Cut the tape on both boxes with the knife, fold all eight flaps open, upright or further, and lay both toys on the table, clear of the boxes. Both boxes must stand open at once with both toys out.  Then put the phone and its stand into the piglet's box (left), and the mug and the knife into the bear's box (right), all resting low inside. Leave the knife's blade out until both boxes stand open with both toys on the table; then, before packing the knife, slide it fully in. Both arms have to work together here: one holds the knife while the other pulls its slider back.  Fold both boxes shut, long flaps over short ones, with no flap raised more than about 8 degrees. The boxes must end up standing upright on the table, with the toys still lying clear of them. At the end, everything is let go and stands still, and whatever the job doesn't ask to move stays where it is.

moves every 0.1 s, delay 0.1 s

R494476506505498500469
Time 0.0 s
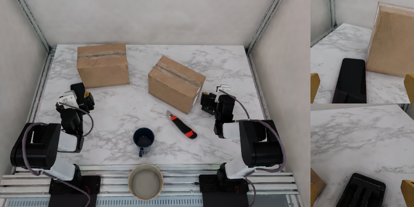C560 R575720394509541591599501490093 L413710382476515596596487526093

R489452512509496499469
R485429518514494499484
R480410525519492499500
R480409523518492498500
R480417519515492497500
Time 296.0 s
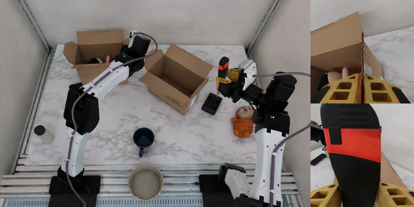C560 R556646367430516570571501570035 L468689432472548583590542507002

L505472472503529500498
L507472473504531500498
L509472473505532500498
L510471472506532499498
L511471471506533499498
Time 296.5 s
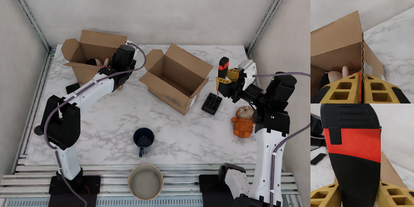C560 R556646367430516570571501571035 L465689420493549587588545482002

L511472470506532499498
L510471469506532499498
L509472468507531499498
L508472467507531499498
L507475465505530499498
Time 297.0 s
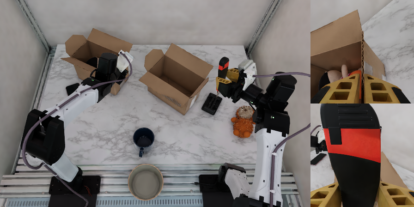C560 R556646367430516570571501571035 L463689409517550585578546458002

L506478463504530499498
L505479462504529499498
L504480460504529499498
L503480460504528499498
L502480459504528498498
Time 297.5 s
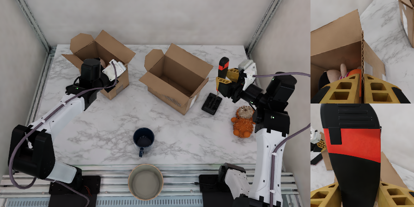C560 R556646367430516570571501571035 L460689399537550578565546440002

L502480458504527498498
L502480458505527498498
L502480457505527498498
L501480457505527498498
L501480457505526497498
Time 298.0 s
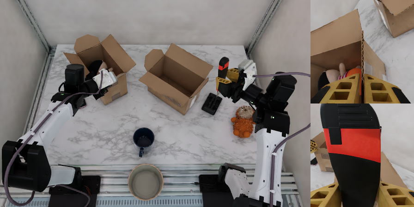C560 R556646367430516570571501571035 L455688388553551568550546427002

L501480456505526497498
L506480464505521497498
L506481465505520496498
L506482467505519496498
L506482469505517495498
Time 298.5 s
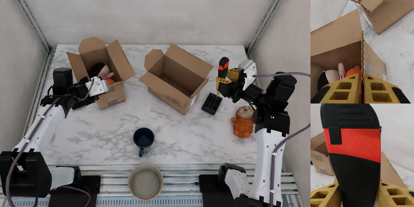C560 R556646367430516570571501571035 L452688379563551559537547420002

L507485476506514496498
L509487482508512496498
L510490485506510496498
L510492487505509496498
L510494487503508496498
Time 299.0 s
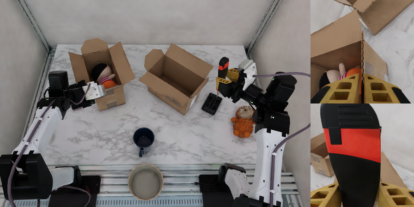C560 R556646367430516570571501571035 L451689376567548556531550419002

L509497488502508496498
L509498488501507495498
L510497487499506496498
L511496487498506496498
L510496486497505496498
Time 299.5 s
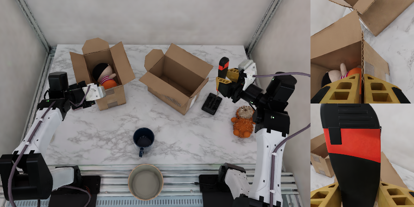C560 R556646367430516570571501571035 L451689377568546557530553421002

L510496486497505496498
L510496487497505496498
L510496487497505496498
L510496487497505496498
L510496487497505496498
L510496487497505496498
L510496487497505496498
L509496487497505497498
L507496490498504497498
L503496493499502498498
L501497496
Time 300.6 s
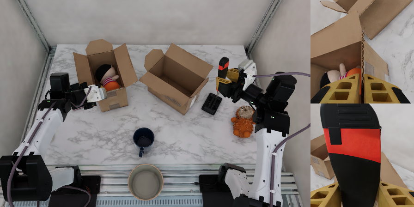C560 R556646367430516570571501571035 L454689374571546553528551419002

L501497497
L500496497
L500497498
L500497498
L500496498499501498540
L500496498499501498540
L499496500500500499528
L498494504
L497493505503499500500
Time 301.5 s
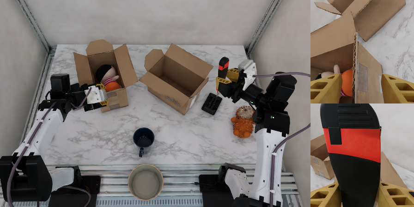C560 R556646367430516570571501571035 L455690372573547550527547416043

L496493506504498500500
L495493506504498500500
L495493507504498500500
L495491508505498500500
L495490508505498501500
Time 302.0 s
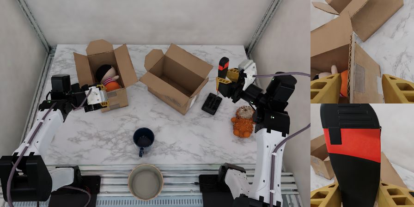C560 R556646367430516570571501571035 L455691371573547549527546415043

L487486503505498500500
L480481497506498500500
L475477493506498501500
L473474491508499502500
L475474491508500502500
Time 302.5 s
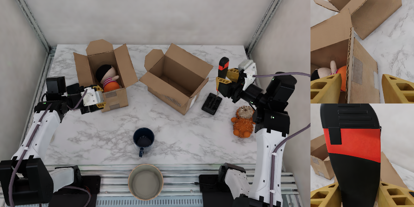C560 R556646367430516570571501571035 L451690368573547549529544415043

L475473492508501502500
L479456502504494503500
L483439512500486503500
L486432519497480502500
L485439521492475501500
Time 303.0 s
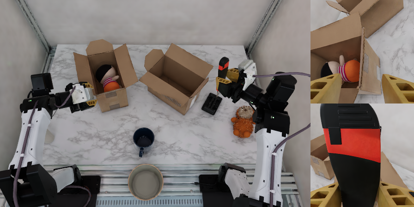C560 R556646367430516570571501571035 L445678367571547552533543416043

L484455521486472499500
L482464523484470498500
L481473526483470497500
L481479527482469496500
L481483528483469496500
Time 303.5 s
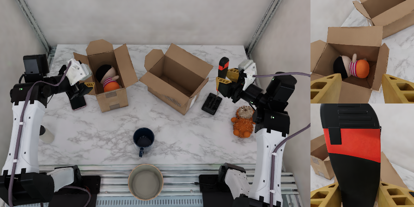C560 R556646367430516570571501571035 L444662372559553560555528421043

L482484528485470496500
L483488530486470497500
L483491531486470497500
L484495533487470497500
L484497534487470497500
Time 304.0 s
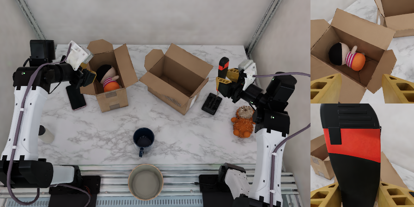C560 R556646367430516570571501571035 L443660379547564560576505435043

L485501535488470498500
L486503536489470499500
L487507536489470500500
L487508537490469500500
L487511538490469501500
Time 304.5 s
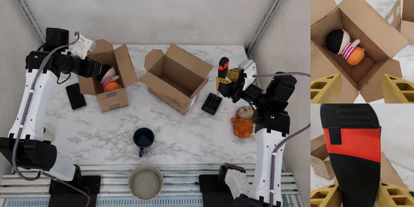C560 R556646367430516570571501571035 L444666388535575555590488458043

L487514537491469501500
L488517537492468502500
L488519536492468503500
L489521536493468505500
L488522536494468506500
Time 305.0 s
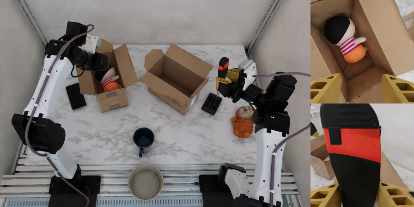C560 R556646367430516570571501571035 L446676396522585547598481489043

L487524534495469507500
L486522531497471507500
L485516527499474507500
L484511524501477507500
L484507523502480507500
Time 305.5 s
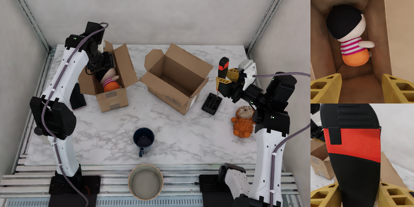C560 R556646367430516570571501571035 L448688403508592538597484518043

L484506522503483507500
L484505521503485507500
L485505520503487507500
L485503520504488507500
L486503519504489507500
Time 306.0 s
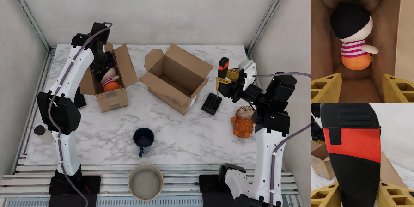C560 R556646367430516570571501571035 L448693405501594535594487532043

L485500519505491507500
L484496520506493506500
L484494519507494506500
L484494518507495506500
L484495518506495506500
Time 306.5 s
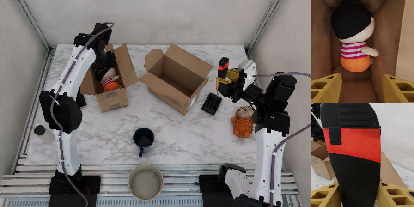C560 R556646367430516570571501571035 L448694406500594534592487536043

L484495518506495506500
L484495518506495506500
L484495518506495506500
L484495518506495506500
L486496515505496505500
L488498511504497504500
L491498508503497503500
L493498507503498502500
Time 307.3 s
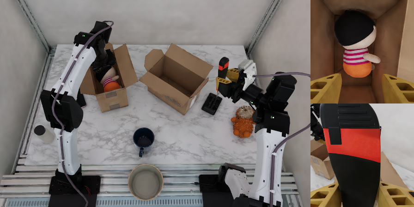C560 R556646367430516570571501571035 L446693408496593537592490537043

L494498507503498502500
L495498506503499501500
L495498506503499501500
L495498506503499501500
L496498506503499501500
L495498506503499501500
L495498506503499501500
L495498506503499501500
L495498506503499501500
L496498506503499501500
L496498506503499501500
L497499505
